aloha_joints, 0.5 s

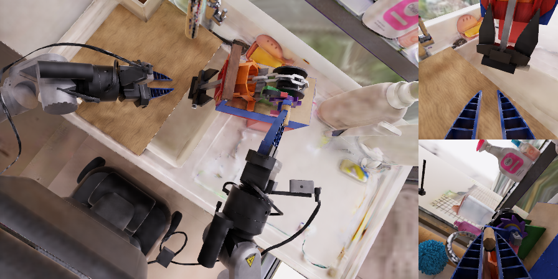R joints 8 -46 8 -145 25 29 30, 443 -204 297, 97 21 12, 21 -49 -84, 16. L joints -6 36 -19 -124 42 45 101, 415 63 67, 63 -62 -47, -70 -71 0, 23. Camera 249 -71 743, 15 -8 -98, 56 -81 15
[-0.113, 0.632, -0.328, -2.162, 0.735, 0.782, 1.771, 0.23, 0.142, -0.804, 0.137, -2.532, 0.435, 0.502, 0.516, 0.16]

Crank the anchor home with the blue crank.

[-0.113, 0.632, -0.328, -2.162, 0.735, 0.782, 1.771, 0.23, 0.148, -0.830, 0.090, -2.508, 0.413, 0.478, 0.538, 0.00]
